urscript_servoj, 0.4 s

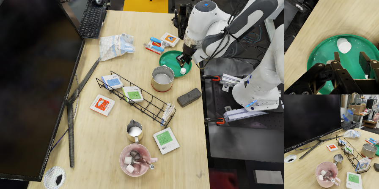R joints -7 -9 -16 -167 -4 159 33, 319 -132 83, 0 0 -100, 80 60 0, 38. Camera 497 466 854, 3 -46 -89, -100 -8 0
servoj([-0.1246, -0.1560, -0.2836, -2.9065, -0.0672, 2.7724, 0.5733])
rq_move(144)

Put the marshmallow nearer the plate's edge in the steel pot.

servoj([-0.0701, 0.0785, -0.2713, -2.8690, 0.1990, 2.9481, 0.3748])
rq_move(146)
